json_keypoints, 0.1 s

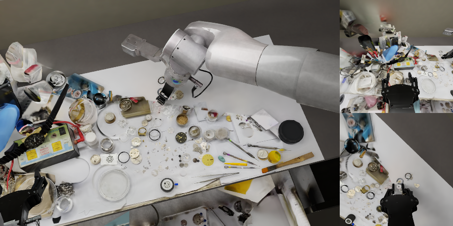R 571 -72 14, 18 11 -98, 49 -87 -1, 26. L 460 311 159, 81 -10 -58, -14 -99 -2, 70. Camera 194 105 847, 36 -18 -92, -45 -90 0
{"right": {"points": [549.9, -85.6, 131.0, 560.2, -52.2, 14.0, 582.5, -92.3, 13.5]}, "left": {"points": [363.1, 323.0, 229.4, 453.7, 266.9, 158.4, 466.1, 356.0, 160.6]}}

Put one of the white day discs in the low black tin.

{"right": {"points": [548.5, -86.3, 126.7, 560.1, -55.6, 9.4, 580.8, -92.5, 9.4]}, "left": {"points": [363.0, 322.9, 229.3, 453.8, 266.9, 158.3, 466.0, 356.0, 160.6]}}
